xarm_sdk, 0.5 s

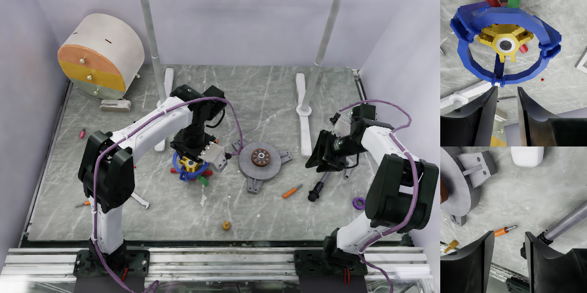R 282 -289 71, 26 42 -87, -12 -88 -46, 39. L 296 112 132, -2 1 -100, -83 56 2, 26. Camera -175 42 954, 51 -4 -86, -1 -100 4
right.set_servo_cartesian([281.7, -289.0, 71.3, -152.3, -10.3, -13.1])
right.set_gripper_position(362)
left.set_servo_cartesian([296.3, 112.5, 132.4, 178.8, 0.1, -124.3])
left.set_gripper_position(243)

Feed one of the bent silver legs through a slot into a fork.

right.set_servo_cartesian([285.2, -362.9, 72.3, -167.1, -2.5, -20.0])
left.set_servo_cartesian([298.7, 111.0, 131.2, 179.2, 0.1, -124.1])
left.set_gripper_position(247)
